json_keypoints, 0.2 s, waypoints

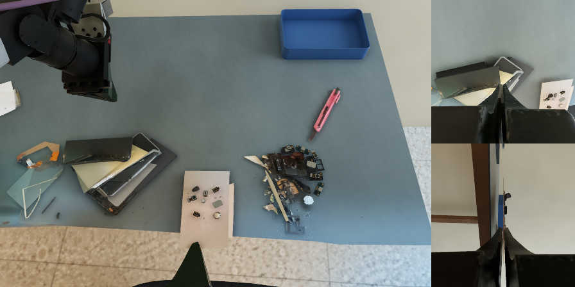R 102 74 17, 96 28 0, -1 4 100, 2. L 356 218 151, 38 -21 -90, -10 -98 19, 0. Camera -17 21 674, 46 2 -89, 0 -100 -2
{"right": {"points": [-13.1, 40.5, 17.1, 102.3, 73.2, 5.4, 102.1, 74.1, 27.7]}, "left": {"points": [310.0, 243.9, 258.5, 355.0, 208.5, 152.6, 357.0, 228.0, 148.8]}}

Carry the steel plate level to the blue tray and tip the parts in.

{"right": {"points": [-12.8, 42.2, 44.7, 102.5, 75.5, 34.8, 102.6, 75.3, 54.8]}, "left": {"points": [307.3, 244.6, 263.0, 353.0, 208.5, 157.6, 355.1, 228.0, 153.8]}}
